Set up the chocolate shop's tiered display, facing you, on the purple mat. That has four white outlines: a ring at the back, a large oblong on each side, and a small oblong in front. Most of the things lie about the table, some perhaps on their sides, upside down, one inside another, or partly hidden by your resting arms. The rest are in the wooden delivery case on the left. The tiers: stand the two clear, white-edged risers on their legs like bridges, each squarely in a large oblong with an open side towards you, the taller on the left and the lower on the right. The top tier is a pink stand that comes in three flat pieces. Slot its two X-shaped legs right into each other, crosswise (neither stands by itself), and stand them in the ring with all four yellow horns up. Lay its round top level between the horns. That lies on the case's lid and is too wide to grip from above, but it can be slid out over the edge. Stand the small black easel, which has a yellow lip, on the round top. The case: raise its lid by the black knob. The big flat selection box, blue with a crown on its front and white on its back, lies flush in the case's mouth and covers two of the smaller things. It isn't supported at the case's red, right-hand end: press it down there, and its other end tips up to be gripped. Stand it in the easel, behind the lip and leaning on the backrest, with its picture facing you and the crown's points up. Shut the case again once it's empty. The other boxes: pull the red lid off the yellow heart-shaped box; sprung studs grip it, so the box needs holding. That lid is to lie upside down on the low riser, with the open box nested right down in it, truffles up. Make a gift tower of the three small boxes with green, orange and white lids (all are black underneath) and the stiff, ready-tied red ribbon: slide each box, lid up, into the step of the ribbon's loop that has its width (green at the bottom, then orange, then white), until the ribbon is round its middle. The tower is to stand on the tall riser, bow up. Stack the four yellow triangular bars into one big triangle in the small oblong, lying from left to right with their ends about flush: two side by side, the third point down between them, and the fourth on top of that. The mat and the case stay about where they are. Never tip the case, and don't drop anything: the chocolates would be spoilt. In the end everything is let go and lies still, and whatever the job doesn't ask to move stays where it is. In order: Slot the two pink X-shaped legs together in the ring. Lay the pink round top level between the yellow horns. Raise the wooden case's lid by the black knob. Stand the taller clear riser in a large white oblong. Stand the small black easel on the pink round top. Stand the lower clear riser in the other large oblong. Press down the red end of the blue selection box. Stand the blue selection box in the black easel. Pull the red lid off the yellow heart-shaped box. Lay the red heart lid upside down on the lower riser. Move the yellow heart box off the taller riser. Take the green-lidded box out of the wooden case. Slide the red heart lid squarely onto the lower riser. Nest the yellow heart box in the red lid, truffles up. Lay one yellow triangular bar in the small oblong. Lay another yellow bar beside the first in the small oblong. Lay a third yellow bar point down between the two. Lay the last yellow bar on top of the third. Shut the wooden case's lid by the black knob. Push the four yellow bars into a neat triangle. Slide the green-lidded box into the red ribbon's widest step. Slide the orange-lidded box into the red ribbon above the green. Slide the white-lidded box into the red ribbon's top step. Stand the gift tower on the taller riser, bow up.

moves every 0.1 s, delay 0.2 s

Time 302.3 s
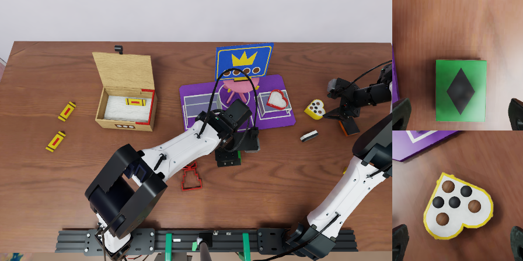C569 R618684343454587519536499593083 L530681300537593501503500400079

R491510500
R492510501
R491510500
R493506500
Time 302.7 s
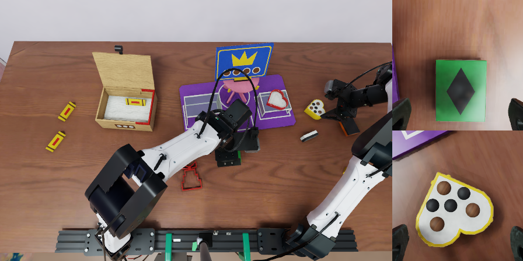C569 R617688344455587520535497593083 L530681300537593501503500400079

R493505500
R494505501
R493507500
R492506500
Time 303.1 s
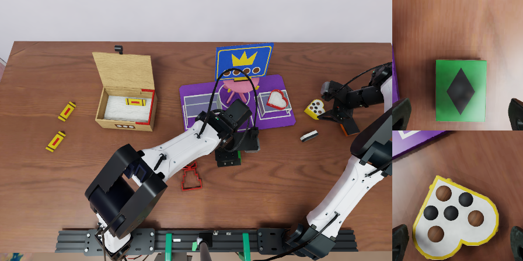C569 R616690344455587519535498594083 L530681300537593501503500400079

R494503500
R495500500
R497499500
R497499500
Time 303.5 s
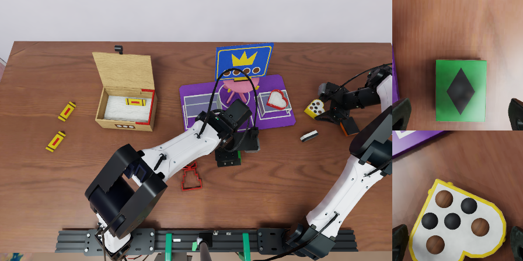C569 R615692344454587519535498594083 L530681300537593501503500400079

R497499500
R497499500
R497499500
hold
hold
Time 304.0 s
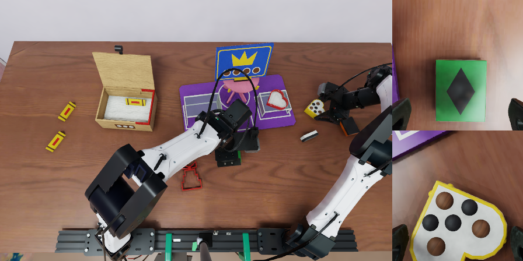C569 R614692344454587519536499593083 L530681300537593501503500400079

hold
hold
R500500500499500500460
R501500500500500500460
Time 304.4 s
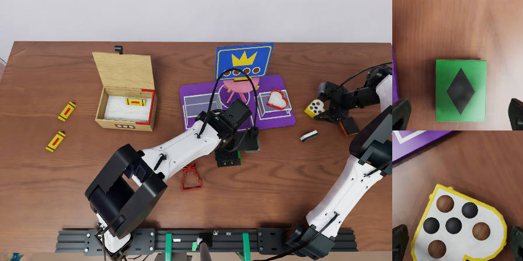C569 R614692344454587519536499593083 L530681300537593501503500400079

R501500501500500500460
R501500501500500500460
R501500501500500500460
R500482501
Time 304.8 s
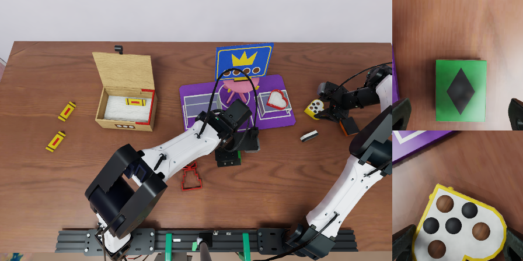C569 R614692344454587519537499593069 L530681300537593501503500400079

R499465501
R493451504502497498490
R489444508504495495490
R477448510505491493490
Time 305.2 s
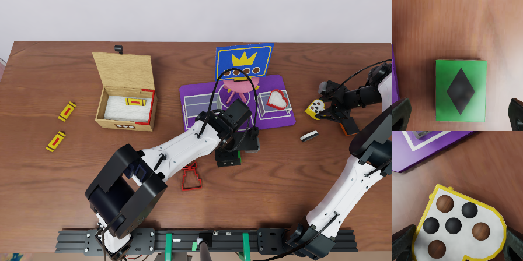C569 R613688343452587516536503593069 L530681300537593501503500400079

R468457510505488491490
R463472508504486490490
R462482506503486489490
R470490503502488490490
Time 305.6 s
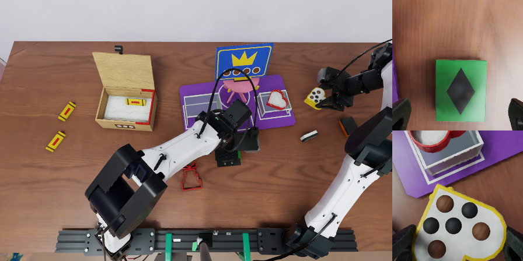C569 R604672346455588515528497596069 L530681300537593501503500400079

R470497500500488490490
R471503499500489490490
R473504499500489491490
R476504498500491492490
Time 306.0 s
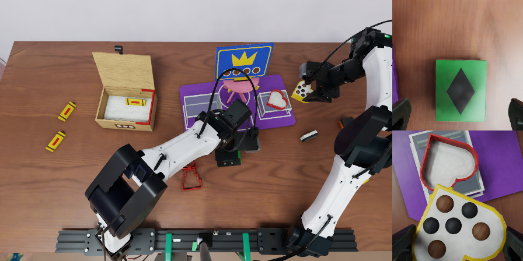C569 R591668349461591512513492599069 L530681300537593501503500400079

R483504499500494494490
R488505498499496495490
R491505498499497495490
R494504497499498496490
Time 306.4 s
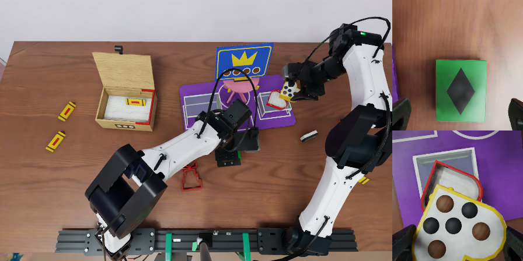C569 R581669350466593509503491600069 L530681300537593501503500400079

R496504497499499497490
R498505497
R498505497
R496506496
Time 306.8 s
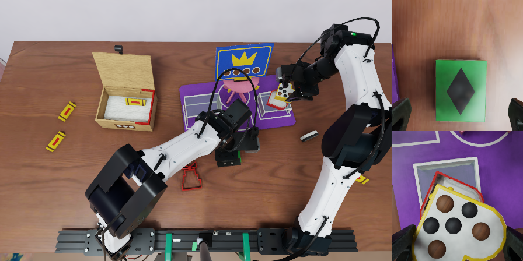C569 R578671350467594508500491600069 L530681300537593501503500400079

R496506497
R497504497
R500502497
R502501497
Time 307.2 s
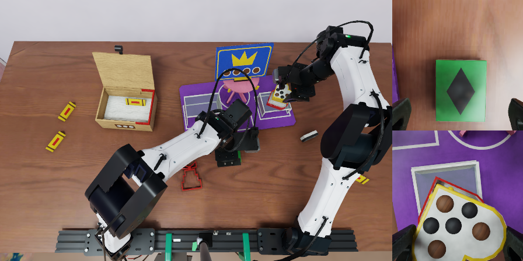C569 R576673350467594508499491600069 L530681300537593501503500400079

R502500497
R502500497
R502500498
R502500499
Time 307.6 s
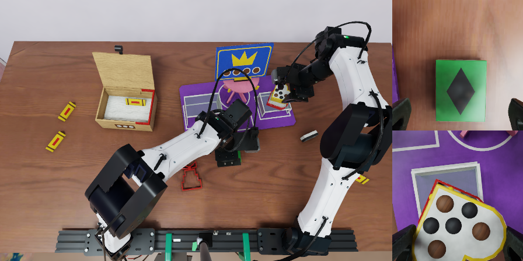C569 R576673350468594508500491600069 L530681300537593501503500400079

hold
hold
hold
hold
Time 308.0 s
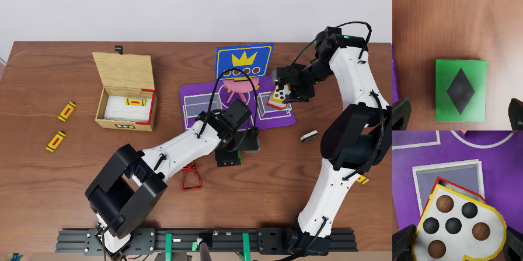C569 R576673349469595508500492600069 L530681300537593501503500400079

hold
R499503499500500499490
R498506499501500498490
R497508499
R498508499
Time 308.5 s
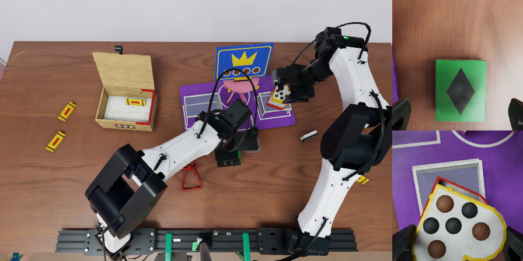C569 R576673349470595508500491600069 L530681300537593501503500400079

R500508500
R501506500
R501504500
R501503499
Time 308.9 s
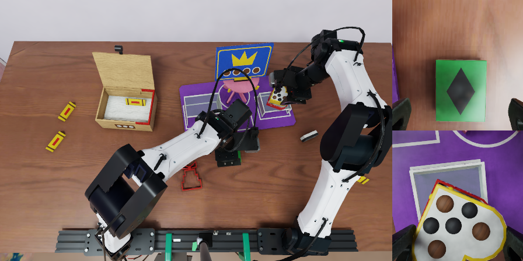C569 R575676349471595509499490600069 L530681300537593501503500400079

R501503500
R501502500
hold
hold
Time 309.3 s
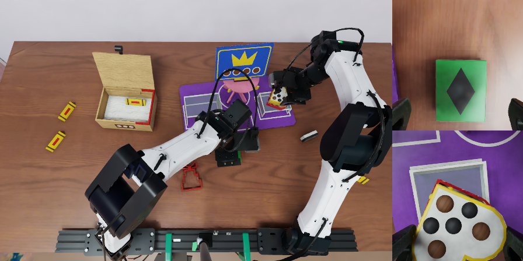C569 R575676349471595509500491600069 L530681300537593501503500400079

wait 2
R499502500
R497502499
R496503498
R494502497
R495500498
R496498498
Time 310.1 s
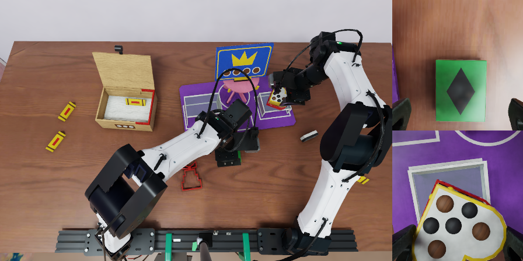C569 R575677349471595509500491600069 L530681300537593501503500400079

R497497499
R498497499
R498497499
R498497499
R498497500
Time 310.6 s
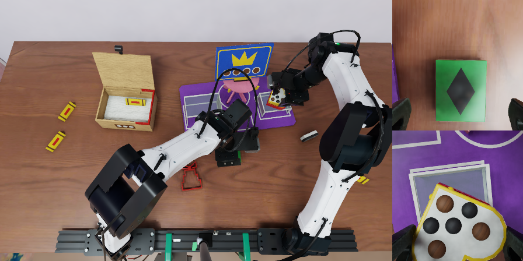C569 R575678348471595508500491600069 L530681300537593501503500400079

R498498500
hold
hold
hold
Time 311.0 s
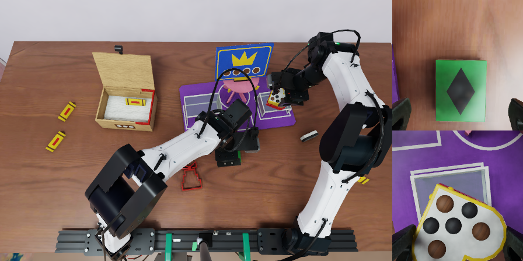C569 R574677348471595509500491600069 L530681300537593501503500400079

hold
R500502500
R500503500
R500504500499500501490
R499504499
R499504500
R499504500
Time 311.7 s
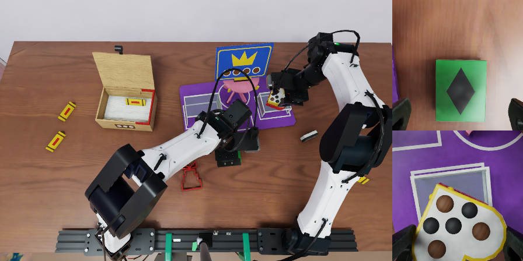C569 R574677348471595509500491600069 L530681300537593501503500400080

R499503500
R499504500
R499504500
R499504500
R499503500
R499503500
R499503500
R500503500
R500503500
R500503500
R500503500
R499504500498500503490
R499505499497500505490
R500505501497500506490
R501503503498499506490
